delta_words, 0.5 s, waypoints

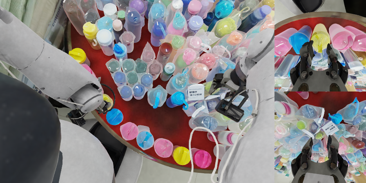R 282 637 106, -13 96 -23, -87 0 49, 50. L -154 788 90, 1 100 0, -62 1 78, 40. Camera 944, 0 99 17, 100 0 0

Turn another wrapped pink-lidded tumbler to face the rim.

R right 0 open 1 L left 46 up 25 away 63 cw 1 open 10
